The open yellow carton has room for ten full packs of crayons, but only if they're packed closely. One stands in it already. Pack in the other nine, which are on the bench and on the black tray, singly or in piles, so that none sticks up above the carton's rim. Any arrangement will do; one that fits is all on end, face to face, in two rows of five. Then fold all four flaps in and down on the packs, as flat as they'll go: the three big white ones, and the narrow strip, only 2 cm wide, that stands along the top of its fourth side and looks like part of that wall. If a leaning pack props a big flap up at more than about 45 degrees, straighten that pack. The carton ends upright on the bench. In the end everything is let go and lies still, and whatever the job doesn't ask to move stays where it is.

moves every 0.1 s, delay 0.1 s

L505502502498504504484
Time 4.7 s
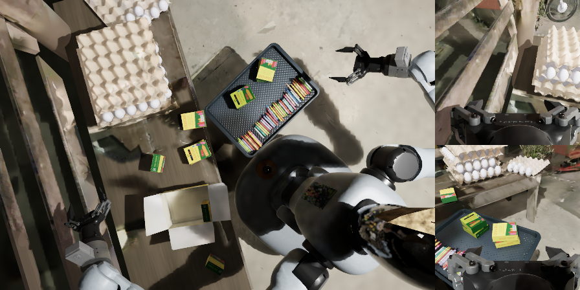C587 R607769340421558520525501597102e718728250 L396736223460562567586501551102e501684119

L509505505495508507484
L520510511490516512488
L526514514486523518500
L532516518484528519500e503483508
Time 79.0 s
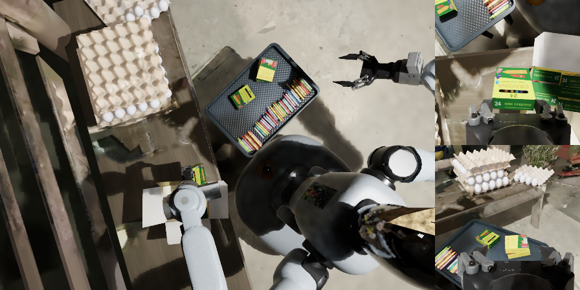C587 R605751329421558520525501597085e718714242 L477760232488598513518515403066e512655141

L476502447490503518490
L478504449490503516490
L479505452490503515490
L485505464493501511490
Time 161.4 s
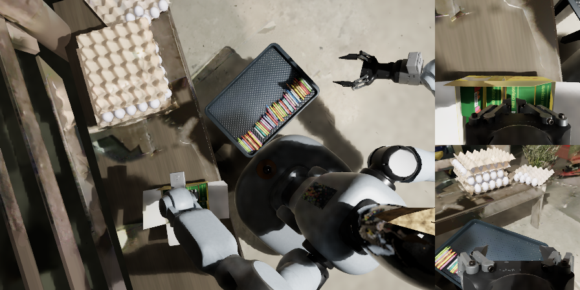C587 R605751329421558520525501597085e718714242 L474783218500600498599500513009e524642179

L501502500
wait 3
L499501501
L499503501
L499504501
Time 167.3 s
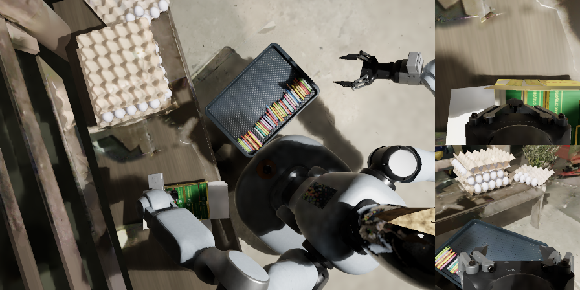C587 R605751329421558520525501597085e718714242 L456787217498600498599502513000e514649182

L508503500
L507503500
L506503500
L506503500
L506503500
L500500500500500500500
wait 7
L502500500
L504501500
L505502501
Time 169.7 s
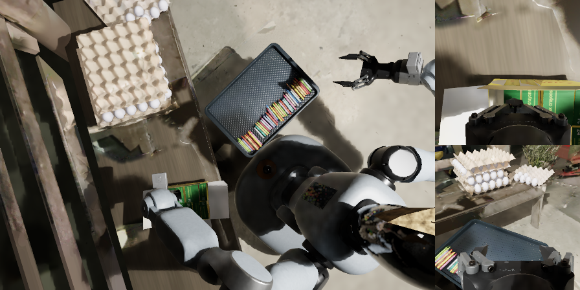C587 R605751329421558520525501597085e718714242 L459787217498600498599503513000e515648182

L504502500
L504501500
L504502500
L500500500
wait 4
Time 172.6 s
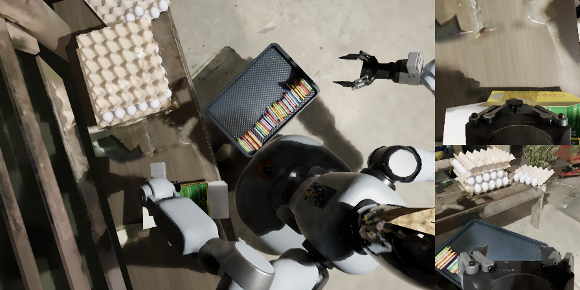C587 R605751329421558520525501597085e718714242 L459784225499600498599501512000e516648187

L500501492
L500501493
L500502493
L500503493
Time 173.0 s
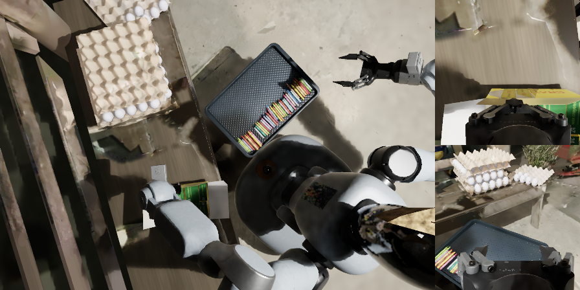C587 R605751329421558520525501597085e718714242 L459784224499600499599501512000e516648185

L500504494
L500505495
L499505496
L500505497
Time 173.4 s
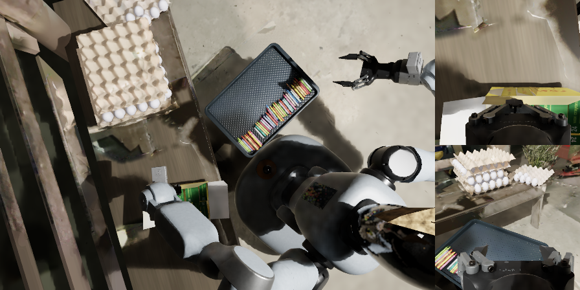C587 R605751329421558520525501597085e718714242 L459785223499600499599501512000e516648185

L500503497
L500500500
hold
hold
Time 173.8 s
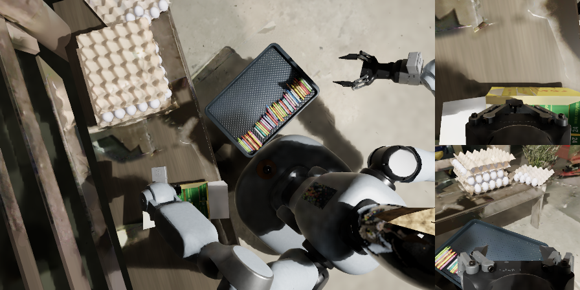C587 R605751329421558520525501597085e718714242 L459786222499600499599501512000e516648184

hold
L501486494500504500540
L503472490500508500540
L504458485501514501540
L506454481501519501524
L511470469501528500511e517486453
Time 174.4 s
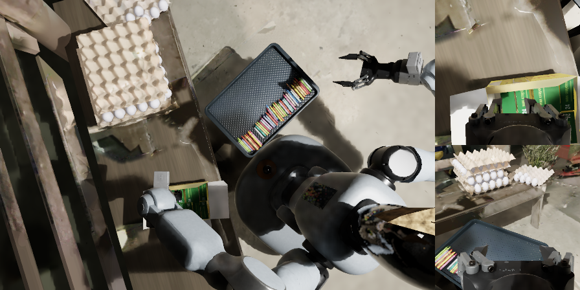C587 R605751329421558520525501597085e718714242 L461775218499600498600501495042e521644178

L514487461501535500505e510493445
L521498458501538498500
L520498457500540499500
L520499456500541499500
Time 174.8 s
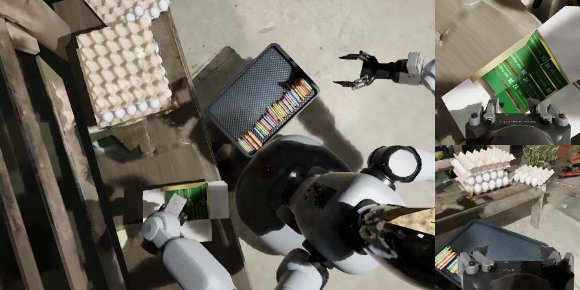C587 R605751329421558520525501597085e718714242 L466769202498600499584501445050e527640160

L520500456500541499500
L519500457501539499500
L519501457501538499500e517514438
L516511468501529499500e506520443
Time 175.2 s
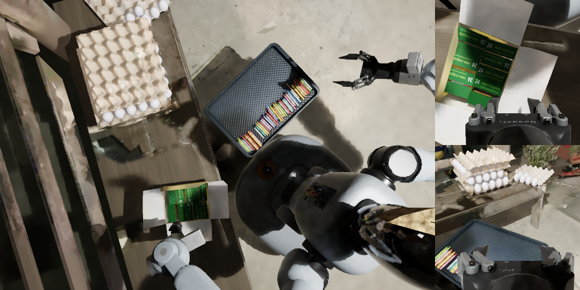C587 R605751329421558520525501597085e718714242 L473769183498600498537499407050e532641142

L513521482502521499500
L508527496502511499500
L504527506502503499500
L501507515
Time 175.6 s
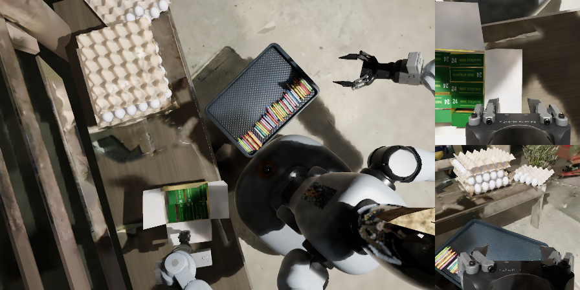C587 R605751329421558520525501597085e718714242 L476778177498600500513500401050e531648128

L500487521e496500505
L494476526e498497508
L493476530
L493481534
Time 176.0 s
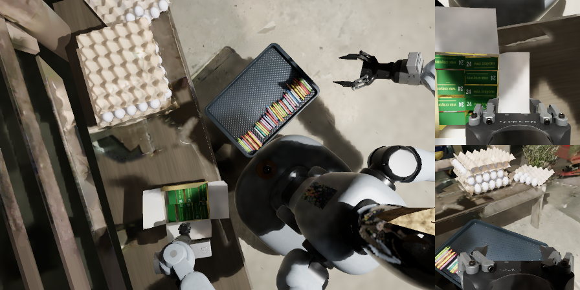C587 R605751329421558520525501597085e718714242 L477774185500600500512500401050e528648131

L493486534
L494496535e483501520
L494503535e479504521
L496513533
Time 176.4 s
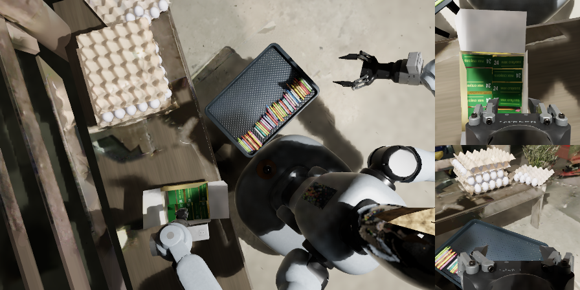C587 R605751329421558520525501597085e718714242 L475770199499600500512500401050e524646140

L496518529
L498520520
L498518513
L498514507
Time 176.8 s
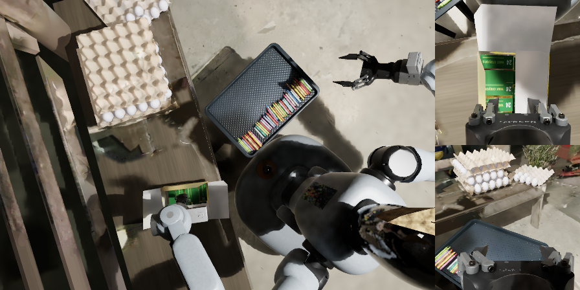C587 R605751329421558520525501597085e718714242 L474777209499600501512501401050e516648148

L498510505
L499505503
L499501502
hold
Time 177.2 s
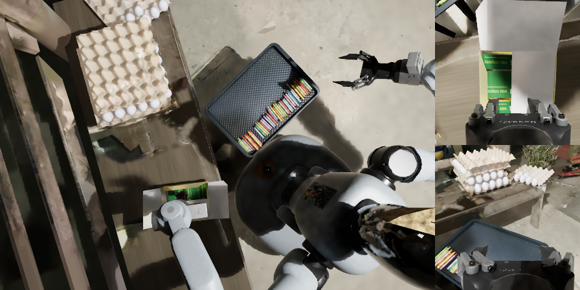C587 R605751329421558520525501597085e718714242 L473781211499600500512500401050e514650151

hold
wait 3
L499502500
L499505500
L500507500
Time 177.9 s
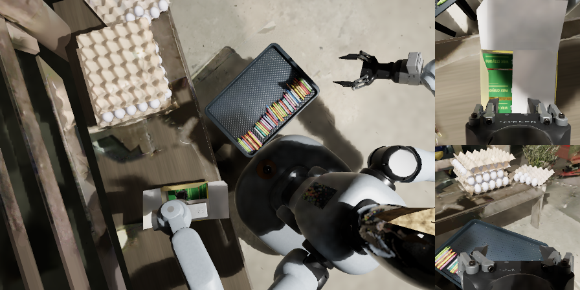C587 R605751329421558520525501597085e718714242 L473781211498600501512501401050e513650151

L501507499
L501507499
L501507499
L502508499
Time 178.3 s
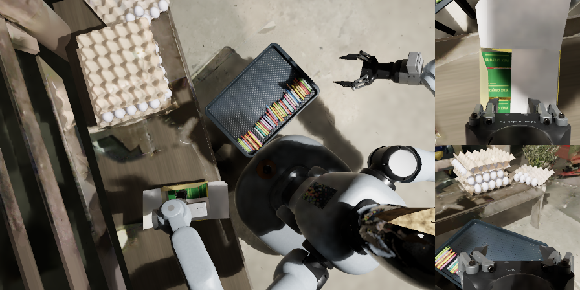C587 R605751329421558520525501597085e718714242 L472783211498600501512501401050e512650152

L502508499
L502508499
L500500500
L500500500
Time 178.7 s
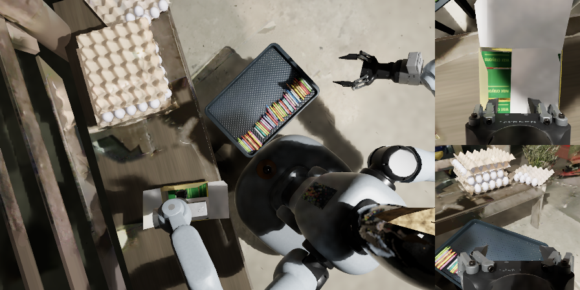C587 R605751329421558520525501597085e718714242 L472785211498600500512501401051e511651153

hold
hold
hold
L496488498
L491474497
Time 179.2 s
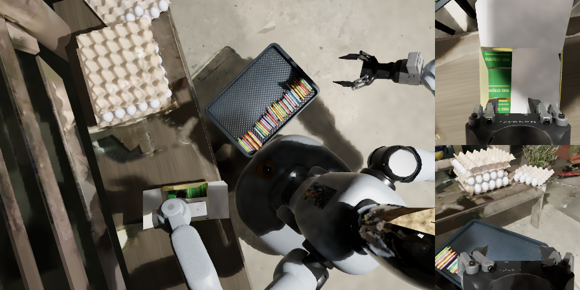C587 R605751329421558520525501597085e718714242 L472784211499600500512500401051e512651152

L476464496
L466462494
L452477490
L443491488
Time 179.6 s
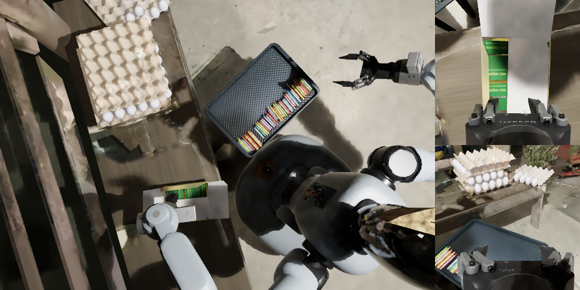C587 R605751329421558520525501597085e718714242 L463772209499600500511500401051e513651150

L441500484e472526496
L440500485e471530495
L444503489
L448507490
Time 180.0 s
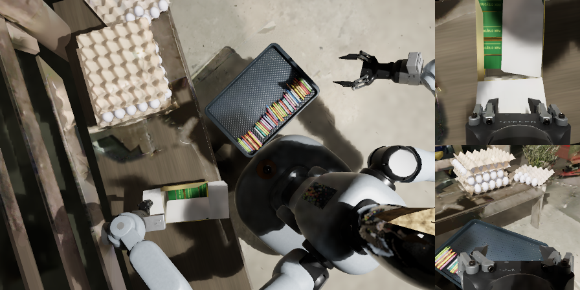C587 R605751329421558520525501597085e718714242 L441772203499600500511500401051e504659149

L469520493
L488530497e483525492
L507522501e490518484
L515510504
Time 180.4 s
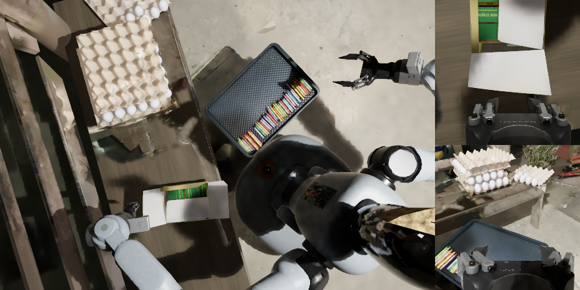C587 R605751329421558520525501597085e718714242 L430780200498600500512500401051e497667150

L520490507
L528480508
L536480509e512493480
L536483507e512495479
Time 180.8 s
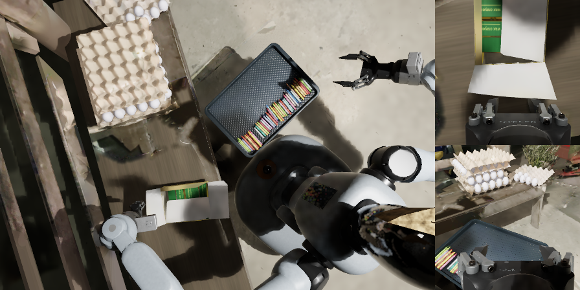C587 R605751329421558520525501597085e718714242 L437775202498600500513500401051e500666145

L536488509
L536492509
L537504507
L535511505
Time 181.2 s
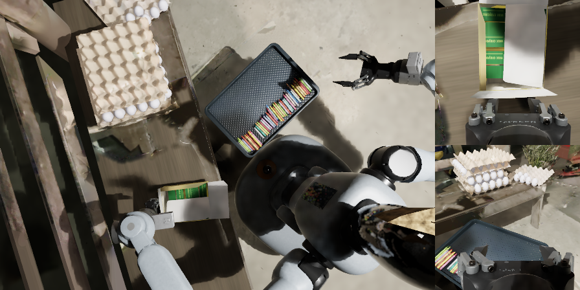C587 R605751329421558520525501597085e718714242 L451772205498600501513501401051e504663139

L529516504
L521517503
L515517501
L512517500
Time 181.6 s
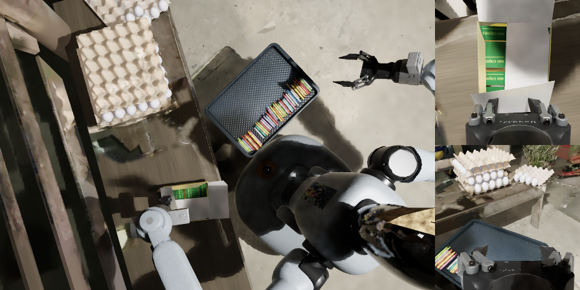C587 R605751329421558520525501597085e718714242 L460777207498600501512501401051e505663137

L510514500
L508511500
L505506500
L503503500
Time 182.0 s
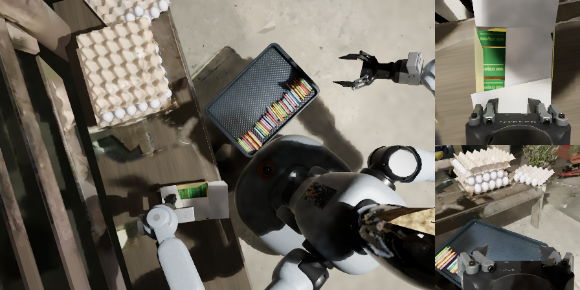C587 R605751329421558520525501597085e718714242 L463782207498600501512501401051e504664138

hold
hold
L501503500
L502506500
L502508500
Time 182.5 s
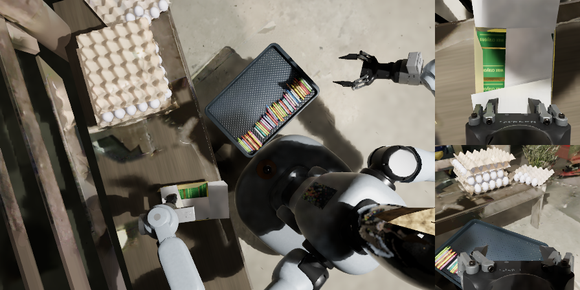C587 R605751329421558520525501597085e718714242 L464783208498600501512501401051e504664138

L502508499
L502507499
L502507500
L500500500
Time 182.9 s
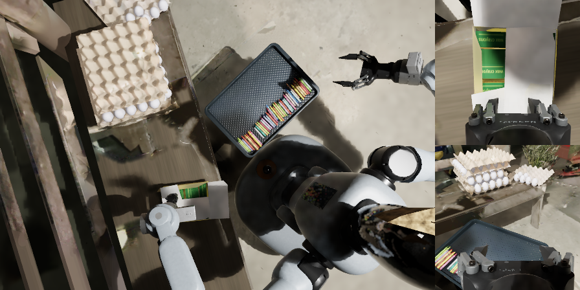C587 R605751329421558520525501597085e718714242 L464785208498600501512501401051e503664138

L500500500
L500500499
hold
L506487500
L512473500
L522465503
L531464504
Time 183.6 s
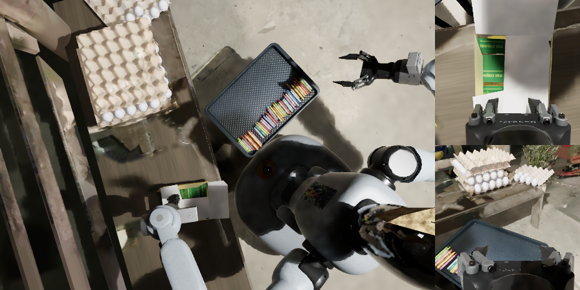C587 R605751329421558520525501597085e718714242 L468779207499600500513500401052e506662136

L545478505
L554492506
L562500505
L561500505
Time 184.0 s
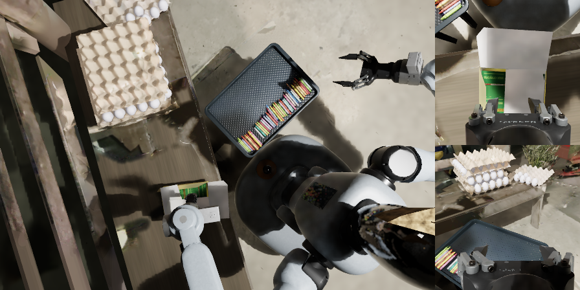C587 R605751329421558520525501597085e718714242 L485772210499600501513501401052e514657132

L560499505
L560499504
L553505504
L547512503
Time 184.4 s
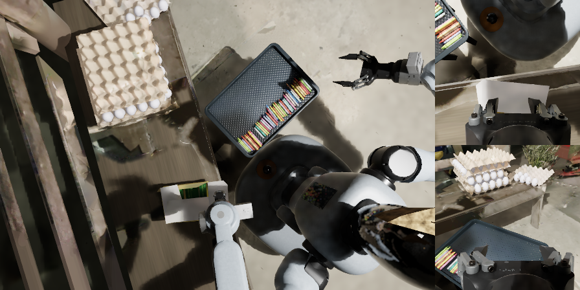C587 R605751329421558520525501597085e718714242 L509772212499600501513501401052e518653133

L527523500
L509532497
L494520496
L489504495
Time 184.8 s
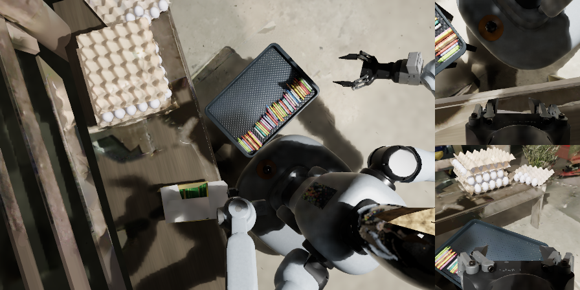C587 R605751329421558520525501597085e718714242 L517781213498600501512501401052e517652137

L480486499
L475476499
L468474499
L463477499
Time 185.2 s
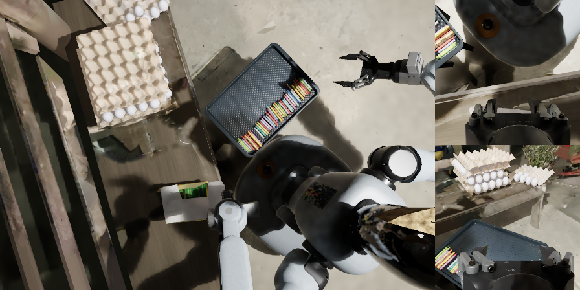C587 R605751329421558520525501597085e718714242 L511776211500600500511500401052e518653135

L463484499
L463490499
L464500498
L464508498
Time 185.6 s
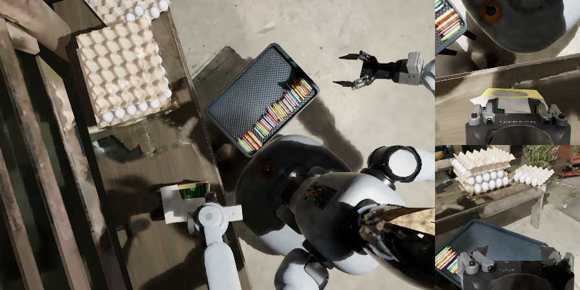C587 R605751329421558520525501597085e718714242 L497771211498600501511501401052e517655132

L470516497
L475519498
L485516498
L490511499
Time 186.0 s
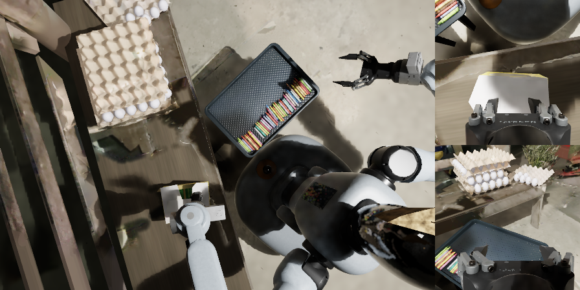C587 R605751329421558520525501597085e718714242 L485776210498600500512501401052e512657134

L495505500
L498502499
hold
hold
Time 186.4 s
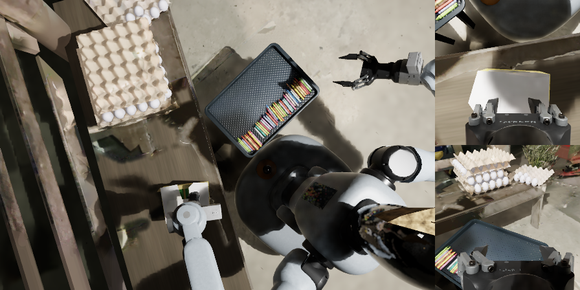C587 R605751329421558520525501597085e718714242 L484778210499600500512500401052e511658135

hold
L499502500
L499505500
L499507500
L499507500
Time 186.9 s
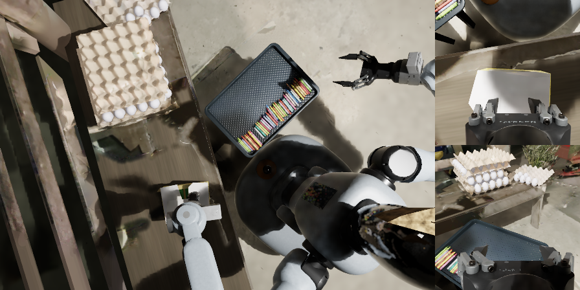C587 R605751329421558520525501597085e718714242 L483779210498600501512501401052e510659135

L498507500
L498507499
L500500500
L500500500
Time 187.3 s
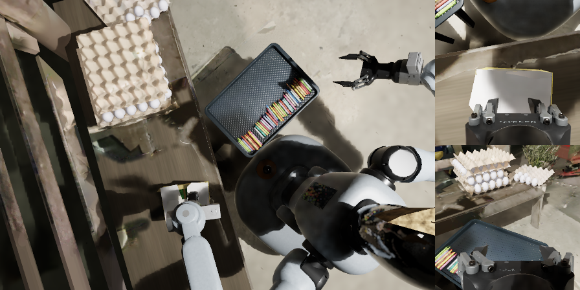C587 R605751329421558520525501597085e718714242 L483781210498600501511501401051e509659136

hold
hold
hold
L499492499500500500529
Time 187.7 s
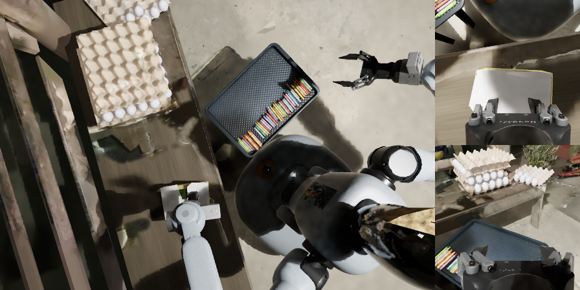C587 R605751329421558520525501597085e718714242 L483781210499600501512501401051e510659135

L499483499500500500529
L496470490500500501522
L493463480500500501507
L488464466
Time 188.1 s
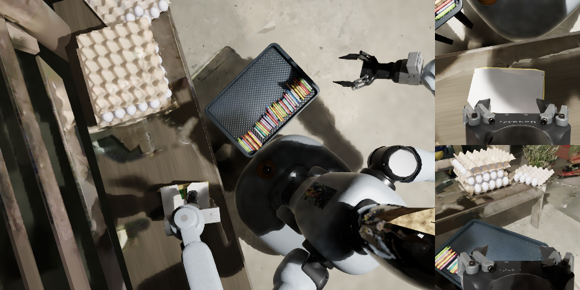C587 R605751329421558520525501597085e718714242 L482774207499600499511500401079e513659131

L485468456
L485471450
L484471450e539498470
L484472452e540491481
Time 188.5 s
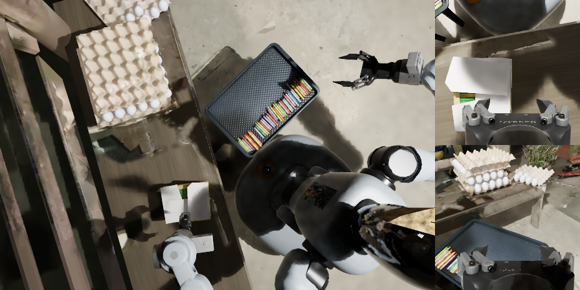C587 R605751329421558520525501597085e718714242 L478762189499600500511500401080e524662115

L484472451
L489480463
L492486476e520492497
L497494488e512490503
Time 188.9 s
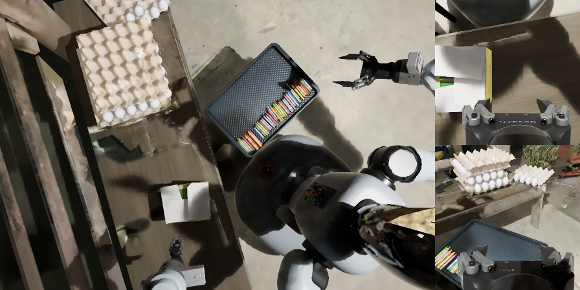C587 R605751329421558520525501597085e718714242 L473753172499600500511500401080e535661109

L498497495
hold
hold
hold
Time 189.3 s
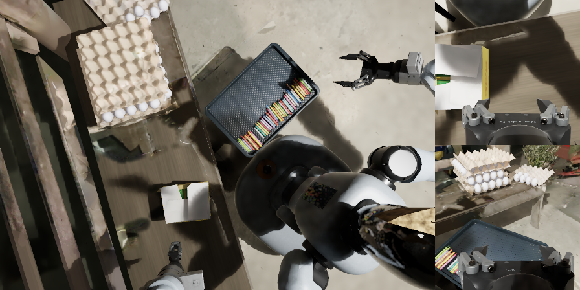C587 R605751329421558520525501597085e718714242 L472752170498600500512500401080e538658110

hold
hold
hold
hold
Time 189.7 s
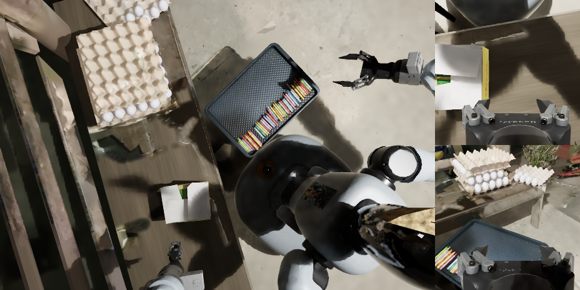C587 R605751329421558520525501597085e718714242 L472752170498600500512500401080e538658110

hold
hold
hold
hold
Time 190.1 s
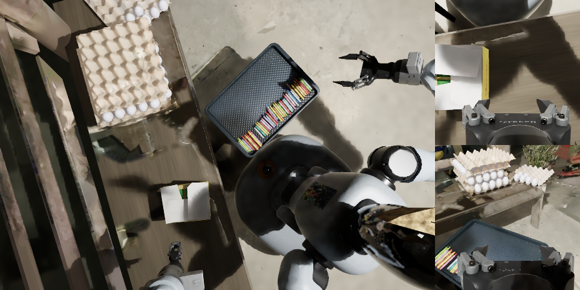C587 R605751329421558520525501597085e718714242 L472752170498600500512500401080e538658110

hold
hold
hold
hold
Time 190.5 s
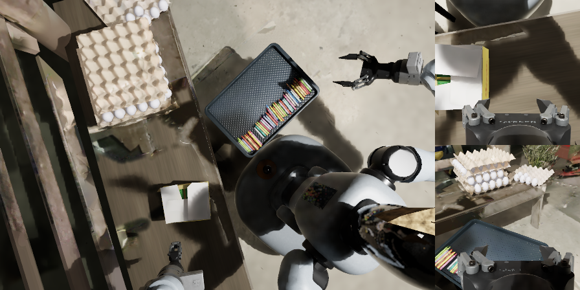C587 R605751329421558520525501597085e718714242 L472752170498600500512500401080e538658110

done
